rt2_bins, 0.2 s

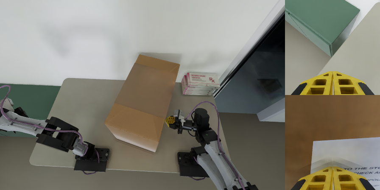R 163 -125 201, 25 93 -27, 96 -27 -5, 0. L 136 654 259, 51 41 -76, 64 -77 1, 0. Camera -128 6 938, 53 2 -85, 4 -100 1

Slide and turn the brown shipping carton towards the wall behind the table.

0 127 129 128 129 128 128 255 128 128 128 128 128 128 255
